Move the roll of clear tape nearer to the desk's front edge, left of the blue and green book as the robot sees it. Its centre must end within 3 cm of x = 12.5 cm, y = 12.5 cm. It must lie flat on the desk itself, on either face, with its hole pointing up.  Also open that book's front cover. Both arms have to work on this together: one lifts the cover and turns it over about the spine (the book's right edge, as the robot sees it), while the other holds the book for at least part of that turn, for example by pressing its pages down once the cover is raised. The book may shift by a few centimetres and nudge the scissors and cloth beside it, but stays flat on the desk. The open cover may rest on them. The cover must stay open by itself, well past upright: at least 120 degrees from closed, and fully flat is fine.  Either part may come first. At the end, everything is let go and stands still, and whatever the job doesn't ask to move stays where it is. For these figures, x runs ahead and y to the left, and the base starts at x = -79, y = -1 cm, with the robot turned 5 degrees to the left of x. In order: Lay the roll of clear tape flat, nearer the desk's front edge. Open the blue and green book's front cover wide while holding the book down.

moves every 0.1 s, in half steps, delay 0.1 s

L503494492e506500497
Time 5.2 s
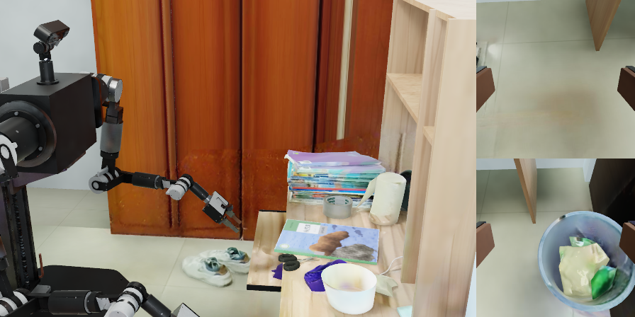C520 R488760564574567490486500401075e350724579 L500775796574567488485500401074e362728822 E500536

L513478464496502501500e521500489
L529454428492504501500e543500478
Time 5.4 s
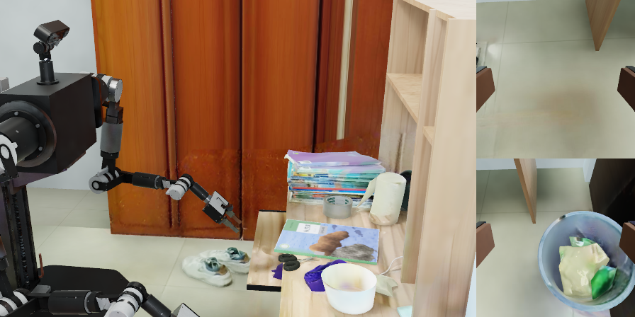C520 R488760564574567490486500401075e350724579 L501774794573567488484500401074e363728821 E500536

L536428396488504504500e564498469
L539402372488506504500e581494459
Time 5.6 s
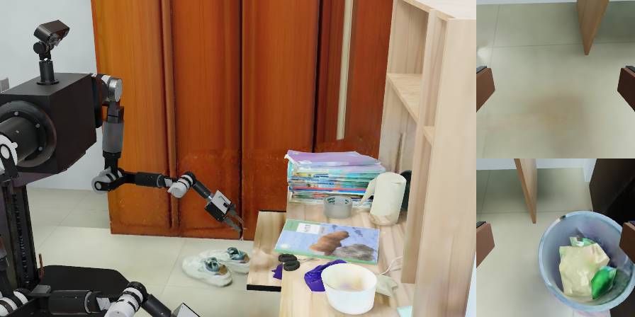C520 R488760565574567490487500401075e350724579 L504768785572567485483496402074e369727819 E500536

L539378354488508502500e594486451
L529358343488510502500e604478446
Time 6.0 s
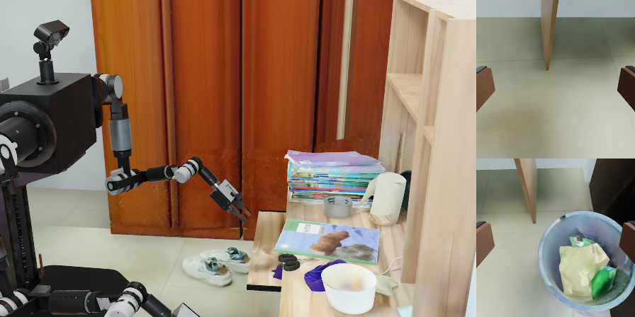C520 R488760565574567490487500401075e350724579 L509742753569568475477487403074e389724808 E500536

L483322361497510496500e615446436
L467322375501510496500e610436435
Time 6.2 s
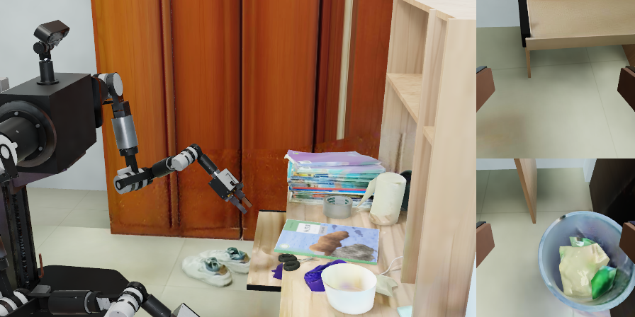C520 R488760564574567490487500401075e350724579 L508724737568568471473486405074e401719801 E500536

L456330395503510494500e602428436
L446340414505508491500e591426441
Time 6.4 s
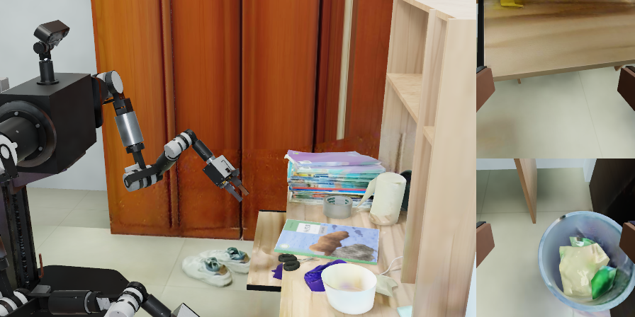C520 R488760564574567490487500401075e350724579 L505710728567568470471487405074e410714796 E500536

L441356433507506491500e581424445
L441376451509504489500e568426450
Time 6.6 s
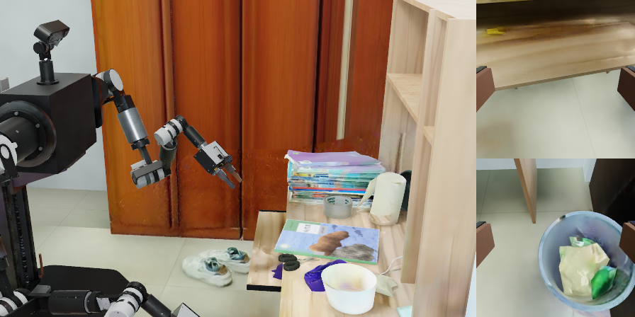C520 R488760564574567490486500401075e350724579 L499693718568567470468490406074e420706789 E500536

L445396467509502489500e553434459
L453418480507502489500e540444466
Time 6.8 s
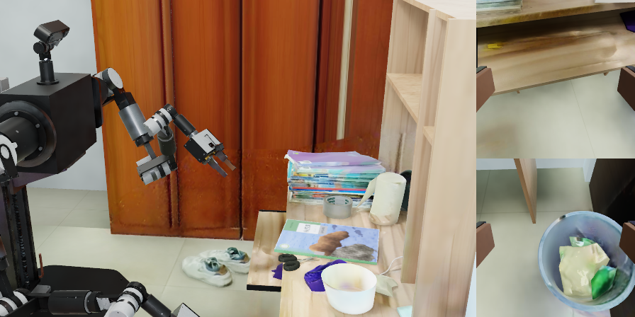C520 R488760564574567490486500401075e350724579 L491677713571565471466495406074e429696783 E500536

L466440486505502491500e527458476
L481466493e516474486
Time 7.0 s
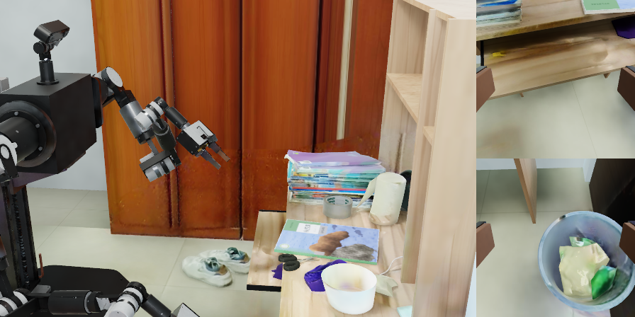C520 R488760564574567490486500401075e350724579 L486670711573563473466499406074e432691780 E500536

L494486497e505490495
hold
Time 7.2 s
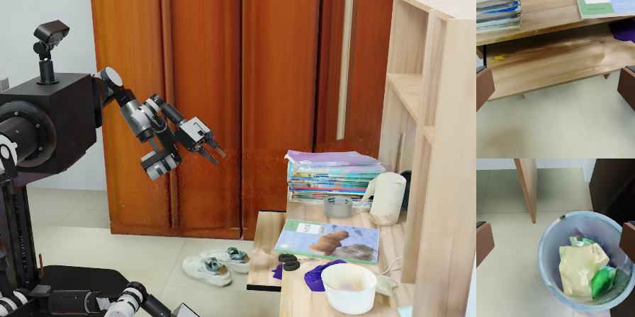C520 R488760564574567490486500401075e350724579 L485667710573562473465500406074e434689779 E500536

hold
hold
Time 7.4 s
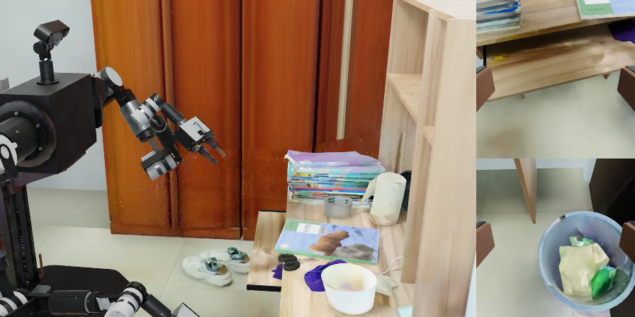C520 R488760564574567490486500401075e350724579 L485667710573562473465500406074e434689779 E500536

hold
R502496500e504500497
R506482497e511496492
R509462495502500502500e522492487
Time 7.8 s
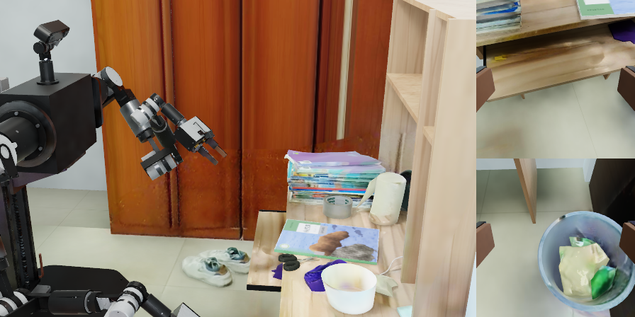C520 R488759564573567490486500401075e350724578 L485667710573562473465500406074e434689779 E500536

R513442494504500503500e534488479
R517424492507500505500e543484474
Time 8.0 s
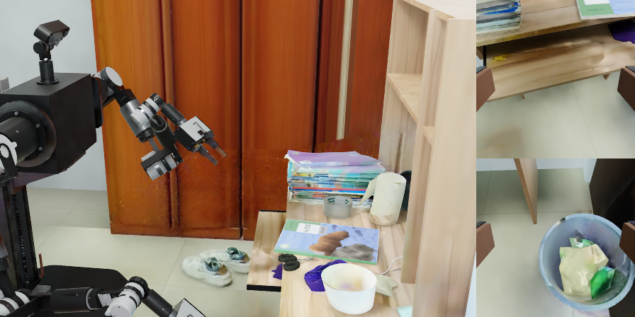C520 R489755564572568491487501401075e353723576 L485667710573562473465500406074e434689778 E500536

R515412492507498505500e550480469
R509400491505498505500e552476465
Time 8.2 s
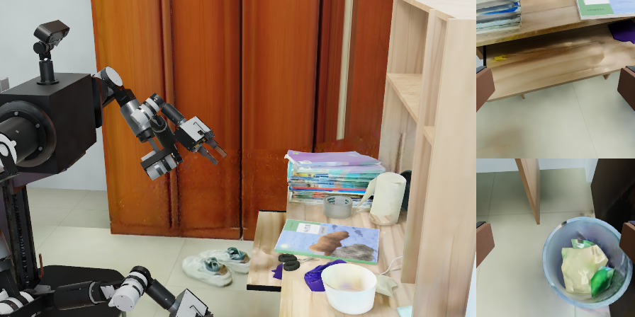C520 R490746563571570493487503401075e358721573 L485667710573562473465500406074e434689778 E500536

R501390492505498505500e555470462
R495384493503498506500e559466460
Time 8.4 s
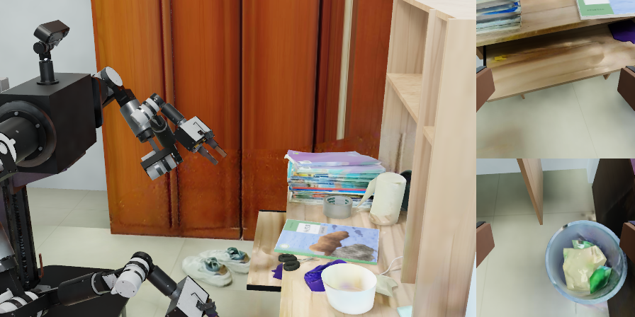C520 R491736563569572495488505401075e363718570 L485667710573562473465500406074e434689778 E500536

R485384492503498508500e561460459
R473384494503498510500e559456458
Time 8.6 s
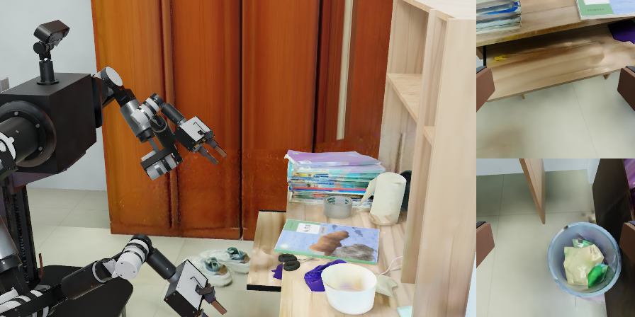C520 R490726562567574496488506401075e368716566 L485667710573562473465500406074e434689778 E500536

R465386493501500510500e557454458
R457392492499500508500e553452461
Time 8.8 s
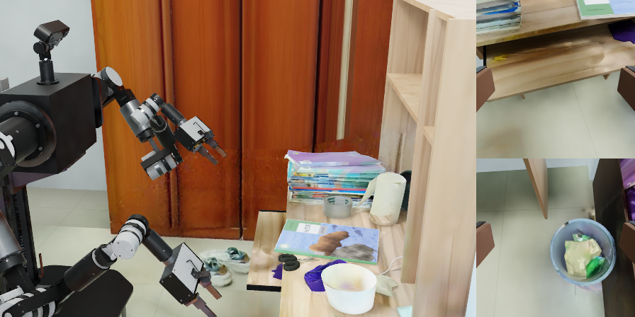C520 R485711561563578498489507401075e376710561 L485667710573562473465500406074e434689779 E500536

R448400491497500508500e547452461
R444410491495500509500e544452464
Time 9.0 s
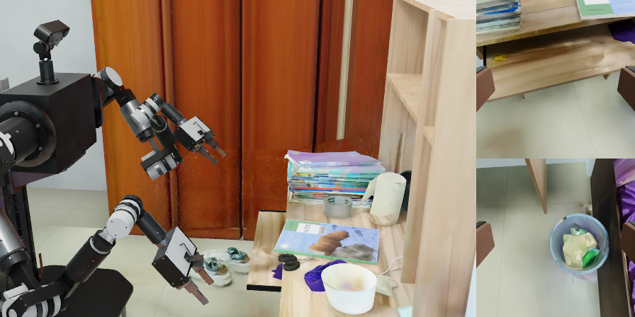C520 R480700561560580498489506401075e381705557 L485667710573562473465500406074e434689779 E500536

R444422491495500509500e538454467
R446434489497502508500e532458471
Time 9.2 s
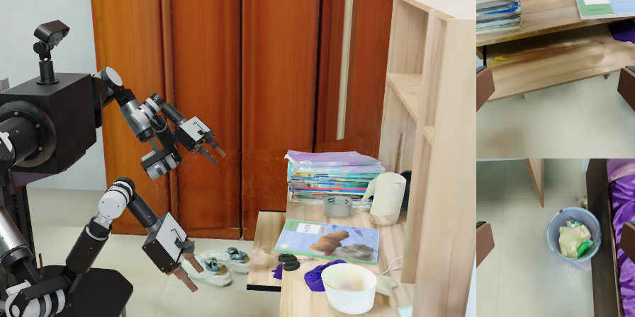C520 R473691560557582496489504401075e386700553 L485667710573562473465500406074e434689779 E500536

R450444491497502506500e527462476
R458456491497502504500e519470479
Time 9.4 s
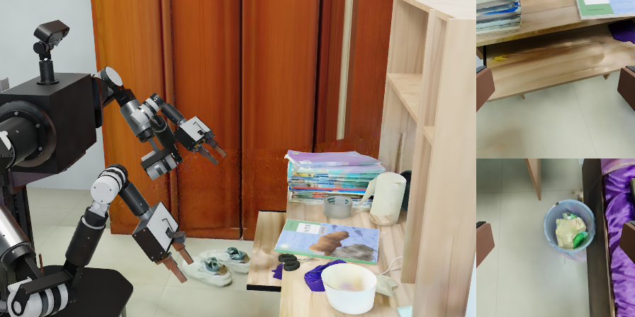C520 R467685559554584495488502401075e389695550 L485667710573562473465500406074e434689779 E500536

R471470492497502504500e514478486
R483482496e509486493
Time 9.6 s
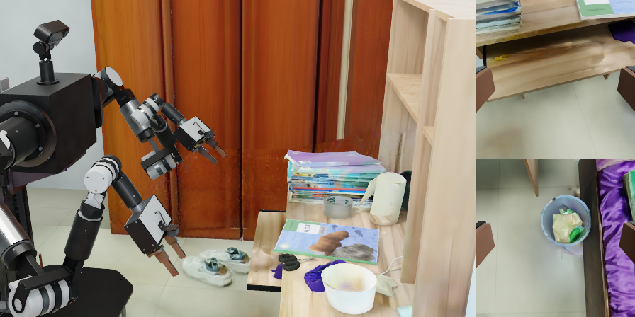C520 R463681558552585494487501401075e391693548 L485667710573562473465500406074e434689779 E500536

R494492499e501496496
hold
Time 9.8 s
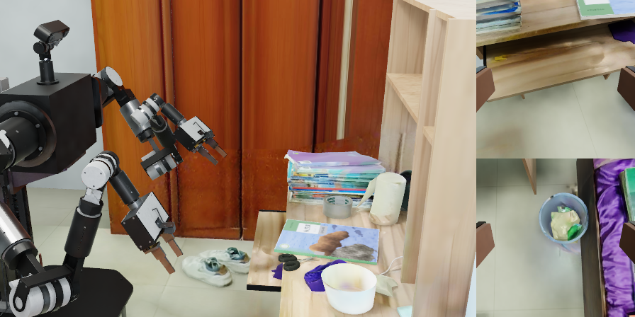C520 R462679558552585493487500401075e392691547 L485667710573562473465500406074e434689779 E500536

hold
hold
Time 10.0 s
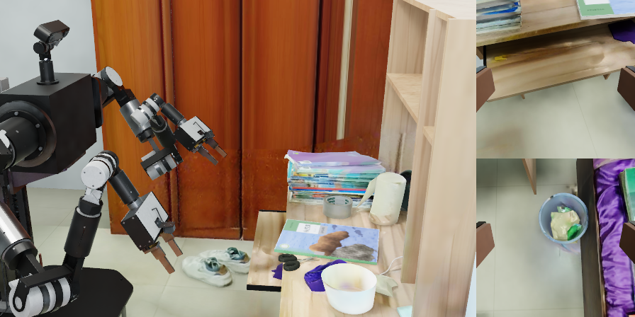C520 R462679558552585493487500401075e392691547 L485667710573562473465500406074e434689779 E500536

hold
B505500500
B510500500
B515500499
B518500499
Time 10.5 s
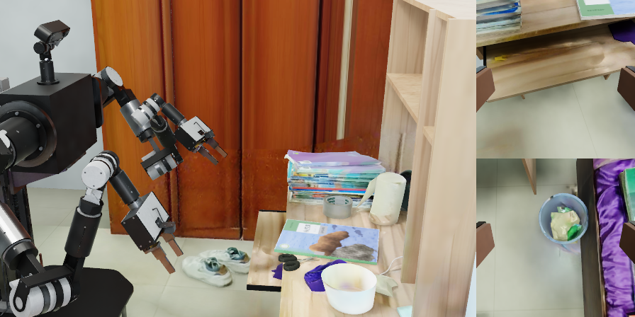C520 R462679558552585493487500401075e393691547 L486667710573562473465500406074e435689778 E500536

B520500499
B520500498
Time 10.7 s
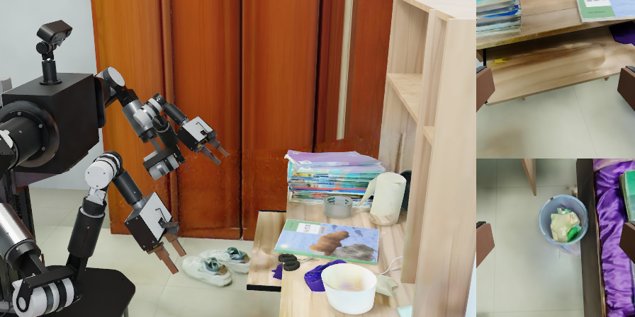C520 R465679557552585493487500401075e395691547 L488667710573562473465500406074e437689778 E500536

B520500498
B520500498
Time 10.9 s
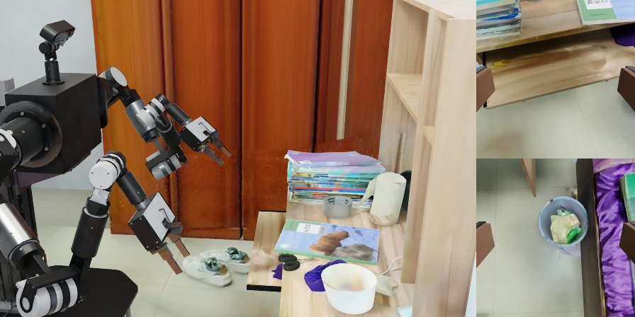C520 R467679557552585493487500401075e397691546 L490667709573562473465500406074e439689778 E500536

B520500498
B520500498
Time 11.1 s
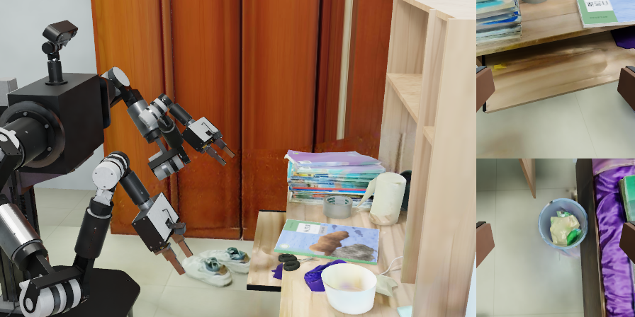C520 R469679556552585493486500401075e399691546 L493667709573562472465500406074e442689777 E500536

B520500498
B520500498
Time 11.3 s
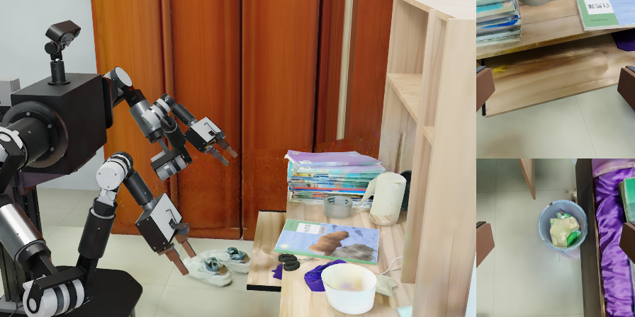C520 R471679556552585493486500401075e401691546 L495667708573562472465500406074e444689777 E500536

B520500498
B520500498
